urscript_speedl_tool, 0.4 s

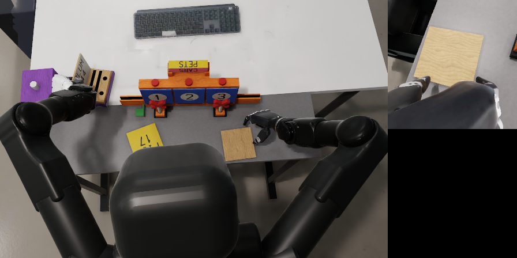R 176 1107 339, -42 85 -31, -38 14 92, 67, tips -22 76 170, -24 156 176, -27 102 120, -46 104 116, -64 103 111. L -416 1001 501, 12 76 64, -99 3 14, 4, tips -5 99 162, -4 129 171, 7 100 122, 26 105 118, 44 108 116. Camera 1146, -2 95 31, 100 2 0

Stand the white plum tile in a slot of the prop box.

speedl(in_tool([0.000, 0.000, 0.000, 0.00, 0.00, 0.00]), a=5) # right
rq_move(58) # right
set_thumb([0.000, 0.000, 0.000]) # right
set_index([0.000, 0.000, 0.000]) # right
set_middle([0.000, 0.000, 0.000]) # right
set_ring([0.000, 0.000, 0.000]) # right
set_little([0.000, 0.000, 0.000]) # right
speedl(in_tool([-0.002, 0.001, -0.001, 0.00, 0.00, 0.00]), a=5) # left
rq_move(255) # left
set_thumb([0.000, 0.000, 0.000]) # left
set_index([0.000, 0.000, 0.000]) # left
set_middle([0.000, 0.000, 0.000]) # left
set_ring([0.000, 0.000, 0.000]) # left
set_little([0.000, 0.000, 0.000]) # left
